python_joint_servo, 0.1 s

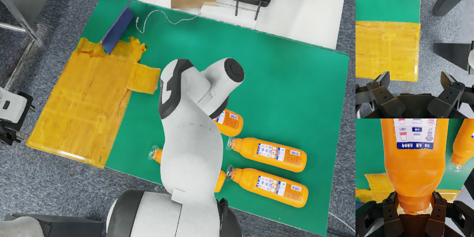R joints -11 14 11 -122 32 130 21, 559 -177 230, -1 45 -89, -100 -1 1, 50. L joints -1 -40 0 -154 -4 114 46, 335 226 372, 1 -6 -100, -100 2 -1, 85. Camera 169 -266 1223, 32 7 -95, 23 -97 0
right.servo_j([-0.199, 0.247, 0.189, -2.134, 0.565, 2.271, 0.371])
right.gripper.move(0.050)
left.servo_j([-0.024, -0.697, -0.007, -2.679, -0.070, 1.986, 0.804])
left.gripper.move(0.085)

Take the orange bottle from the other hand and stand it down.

right.servo_j([-0.264, 0.222, 0.201, -2.106, 0.737, 2.173, 0.299])
right.gripper.move(0.010)
left.servo_j([-0.083, -0.541, 0.017, -2.621, -0.195, 2.071, 0.823])
